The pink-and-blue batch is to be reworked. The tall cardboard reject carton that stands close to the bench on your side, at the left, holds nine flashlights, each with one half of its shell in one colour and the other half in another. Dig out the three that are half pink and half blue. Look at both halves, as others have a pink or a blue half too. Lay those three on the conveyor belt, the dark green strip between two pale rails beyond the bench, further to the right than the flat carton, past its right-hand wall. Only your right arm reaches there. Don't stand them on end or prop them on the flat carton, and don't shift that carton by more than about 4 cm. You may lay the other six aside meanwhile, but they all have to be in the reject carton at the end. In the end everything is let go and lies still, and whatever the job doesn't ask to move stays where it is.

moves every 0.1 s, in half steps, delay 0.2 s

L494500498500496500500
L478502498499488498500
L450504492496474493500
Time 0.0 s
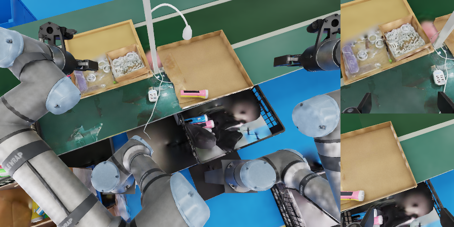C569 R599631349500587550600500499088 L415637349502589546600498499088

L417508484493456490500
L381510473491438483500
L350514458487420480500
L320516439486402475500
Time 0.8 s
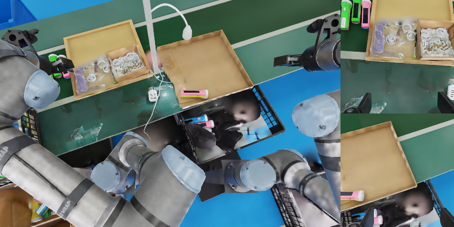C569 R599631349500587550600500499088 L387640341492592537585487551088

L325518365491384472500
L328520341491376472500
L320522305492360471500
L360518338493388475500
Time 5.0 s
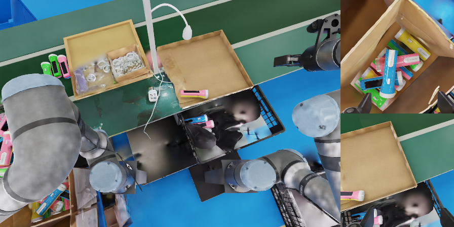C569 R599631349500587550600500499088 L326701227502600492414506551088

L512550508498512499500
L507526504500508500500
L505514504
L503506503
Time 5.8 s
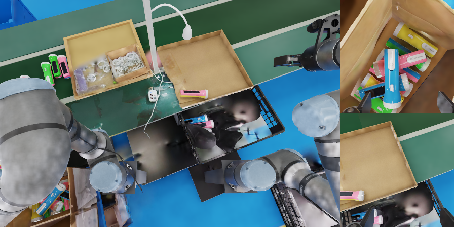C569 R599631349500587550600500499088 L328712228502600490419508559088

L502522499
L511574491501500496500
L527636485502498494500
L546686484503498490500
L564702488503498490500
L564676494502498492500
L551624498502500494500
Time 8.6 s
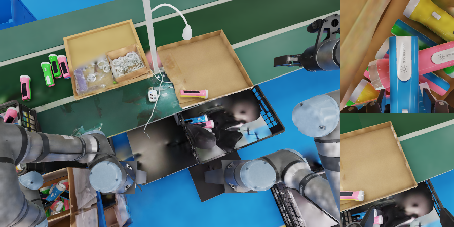C569 R599631349500587550600500499088 L338750226507599492419511558054

L501510498
L502508499
L502508499
L502508501
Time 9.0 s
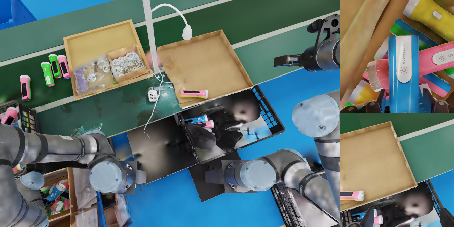C569 R599631349500587550600500499088 L338751225507599492419511558054

L500508500
L500508500
L500508500
L500508500
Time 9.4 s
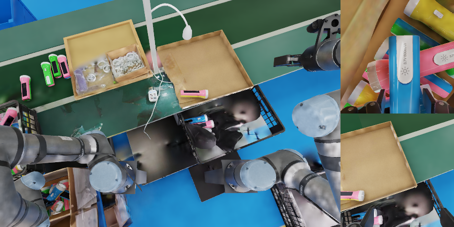C569 R599631349500587550600500499088 L338752225507599492419511558054

L500508500
L500508500
L500506500
hold
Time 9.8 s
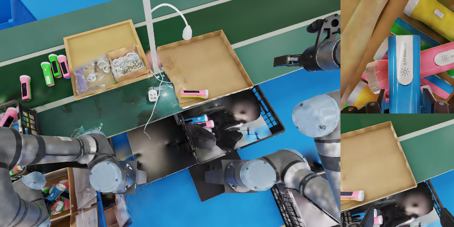C569 R599631349500587550600500499088 L338753225507599492419511558054

hold
hold
hold
hold
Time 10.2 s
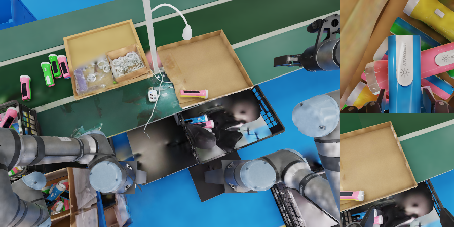C569 R599631349500587550600500499088 L338754225507599492419511558054

L500500500500500500460
L500500500500500500460
L500500500500500500460
hold
L500500500500500500460
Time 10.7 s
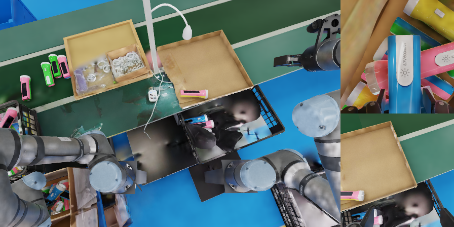C569 R599631349500587550600500499088 L338754225507599492419511558042

L500498500500500500460
L500498500500500500460
hold
hold
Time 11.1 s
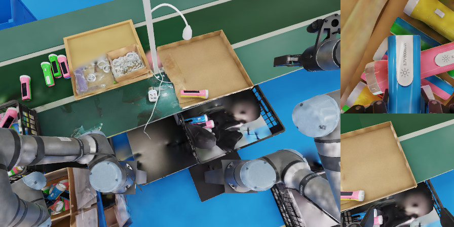C569 R599631349500587550600500499088 L338754225508599492419511558041

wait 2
L498488499
L498476501
L496466501
L495458503
L495464503
L497474503
L498484501
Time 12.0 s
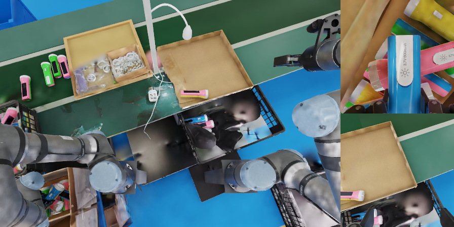C569 R599631349500587550600500499088 L338750225508599492419511558041

L498490501
L498496501
hold
hold
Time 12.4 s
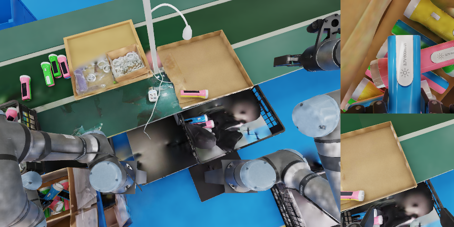C569 R599631349500587550600500499088 L338748226508599492419511558041

hold
L499492502
L501474504
L506446508
L514412517
L524380524
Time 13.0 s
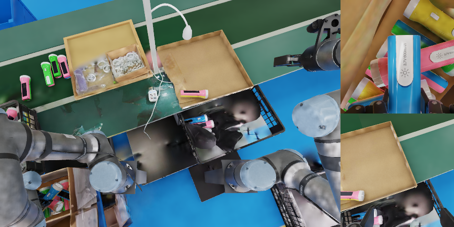C569 R599631349500587550600500499088 L338745226508599492419511558041

L537352536
L555332547
L572320559
L592316569
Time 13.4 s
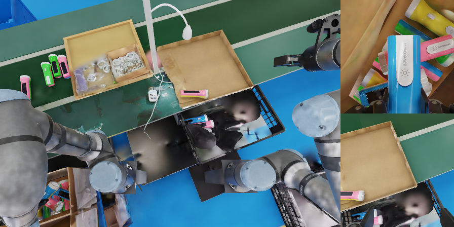C569 R599631349500587550600500499088 L341731229508599492419511558041

L607322577
L618336581
L622356582
L617380576
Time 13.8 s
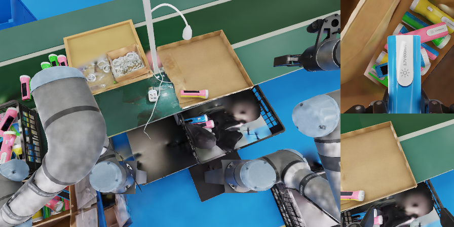C569 R599631349500587550600500499088 L352709237508599492419511558041

L604406566
L579434550
L552460534
L532478520
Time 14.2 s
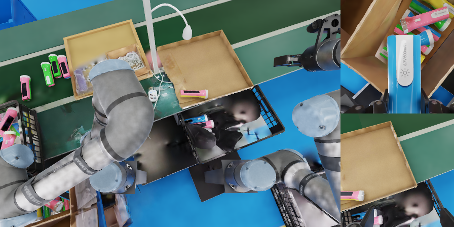C569 R599631349500587550600500499088 L365695246508599492419511558041

L516488511
L507494506
L503498503
hold
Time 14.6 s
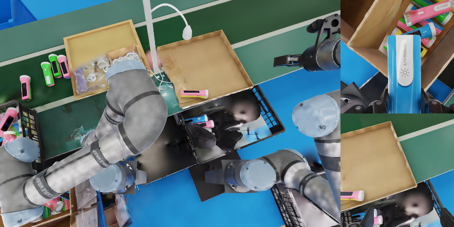C569 R599631349500587550600500499088 L369692248508599492419511558041

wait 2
L496502505
L487508517
L475518536499500502490
L459530561501500504490
L448544591500502506490
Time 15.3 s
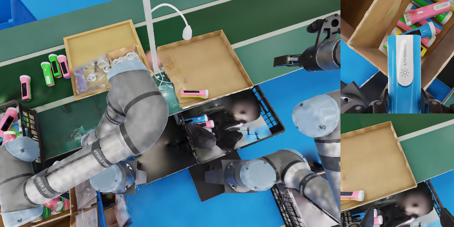C569 R599631349500587550600500499088 L368693249507599492419511558041

L442558625502502509490
L443570658503504509490
L454580691505504510490
L473590719507504510490
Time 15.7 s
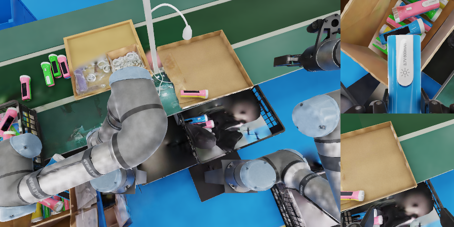C569 R599631349500587550600500499088 L362698261504600492420508559041

L500598742508504509490
L511578691507504506490
L536580698507504504490
L562584700509504505490
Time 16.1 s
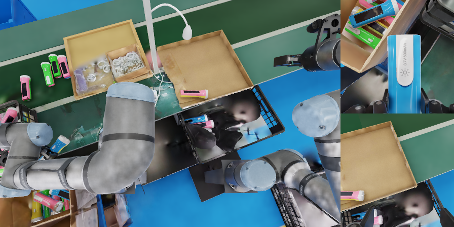C569 R599631349500587550600500499088 L358708287500600495420503560041

L590592712510504503490
L618596714510504501490
L600574663508504500490
L613572648506504500490
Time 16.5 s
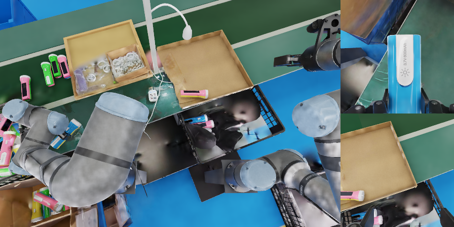C569 R599631349500587550600500499088 L365718311498600498421499562042

L617566628507502498490
L620564617507502498490
L613556598505502497490
L591544573
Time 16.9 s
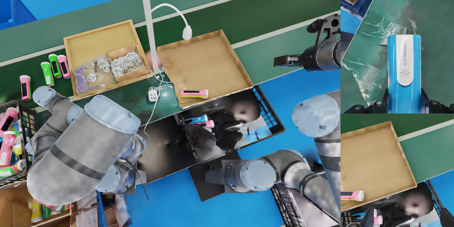C569 R599631349500587550600500499088 L379727329498600501422498563042

L562530545
L538518526
L519510514
L510506507
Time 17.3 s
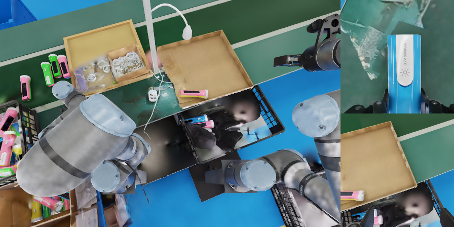C569 R599631349500587550600500499088 L389731337499600503423497563042

L505504504
hold
hold
hold
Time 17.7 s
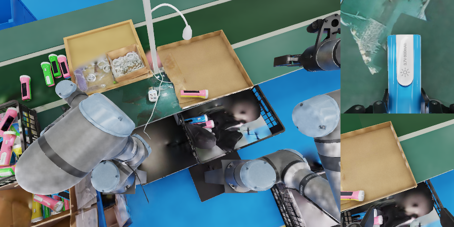C569 R599631349500587550600500499088 L390732338499600503423497563042

L500504500
L500506500
L500508500
L501508498
L501508498
L501508498
